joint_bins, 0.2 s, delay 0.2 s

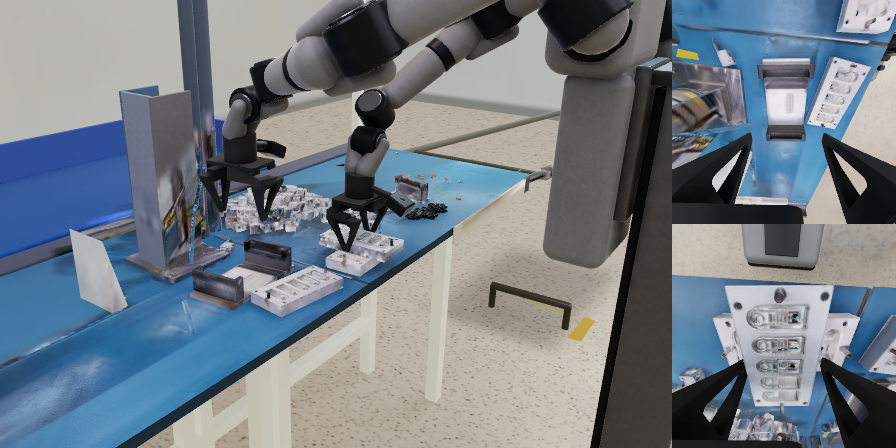R joints -65 4 -97 -59 -37 -30 -44, 405 31 39, 0 1 -100, -7 100 1, 85. L joints -51 46 -57 -89 -14 36 -72, 498 249 141, -1 1 -100, -99 -11 1, 87. Camera -277 1014 537, 56 -75 -36, -80 -60 1

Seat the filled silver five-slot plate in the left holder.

118 139 127 114 137 130 126 246 128 128 128 128 128 128 128 248
